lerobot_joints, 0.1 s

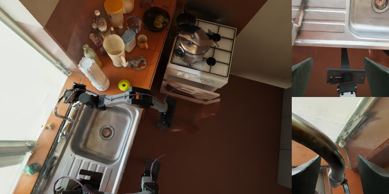R joints 16 122 89 32 30 -25, 614 -153 181, 97 -24 -3, -21 -87 44, 61. L joints 12 86 110 -88 4 9, 272 283 266, 44 3 -90, 5 -100 -1, 87. Camera 84 23 1116, 8 -26 -96, -96 -29 0
{"right_j1.pos": 16.3, "right_j2.pos": 122.5, "right_j3.pos": 89.0, "right_j4.pos": 31.6, "right_j5.pos": 30.4, "right_j6.pos": -25.1, "right_grip.pos": 71, "left_j1.pos": 12.2, "left_j2.pos": 86.0, "left_j3.pos": 110.2, "left_j4.pos": -87.9, "left_j5.pos": 4.2, "left_j6.pos": 8.9, "left_grip.pos": 100}

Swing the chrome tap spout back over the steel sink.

{"right_j1.pos": 16.1, "right_j2.pos": 123.0, "right_j3.pos": 90.4, "right_j4.pos": 32.0, "right_j5.pos": 29.5, "right_j6.pos": -25.6, "right_grip.pos": 69, "left_j1.pos": 12.2, "left_j2.pos": 86.0, "left_j3.pos": 110.2, "left_j4.pos": -87.9, "left_j5.pos": 4.2, "left_j6.pos": 8.9, "left_grip.pos": 100}
